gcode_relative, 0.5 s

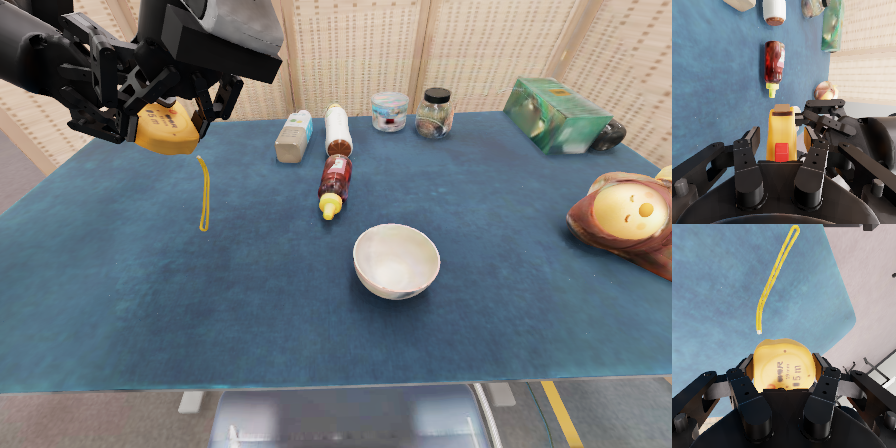R 394 234 211, -6 59 -81, -73 52 43, 64. L 414 253 218, 4 -82 -57, 4 -57 82, 52. Camera 105 -5 357, 69 8 -72, 9 -100 -3

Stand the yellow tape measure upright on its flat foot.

T1 G91 G1 X-0.4 Y-0.2 Z0.0 A-0.1 B0.0 C-0.1 S24.0
T2 G91 G1 X0.0 Y0.0 Z0.0 A0.0 B0.0 C0.0 S12.4
